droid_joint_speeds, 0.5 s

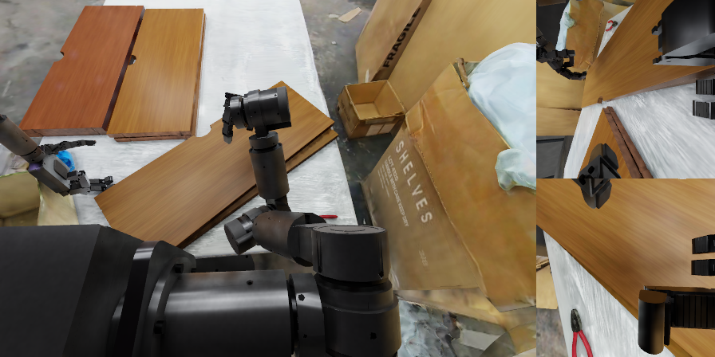R joints -69 113 -113 113 142 95 21, 482 -251 165, -41 37 -83, -53 64 55, 123, tips -61 -29 152, -102 -168 146, -77 -188 143, -6 -90 62. L joints -30 77 -136 85 -137 -68 17, 420 229 109, 62 -75 -23, -55 -21 -81, 122, tips -61 50 146, -92 187 128, -70 213 122, -11 105 32. Camera 27 -297 758, 44 -4 -90, -4 -100 2

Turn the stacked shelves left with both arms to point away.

[0.06, -0.07, 0.11, -0.17, 0.26, -0.26, -0.09, 0.00, 0.000, 0.000, 0.000, 0.000, 0.000, 0.000, 0.000, 0.000, 0.000, 0.000, 0.000, 0.002, 0.00, 0.00, 0.00, 0.00, 0.00, 0.00, 0.00, 0.04, 0.000, 0.000, 0.000, 0.000, 0.000, 0.000, 0.000, 0.000, 0.000, 0.000, 0.000, 0.000]
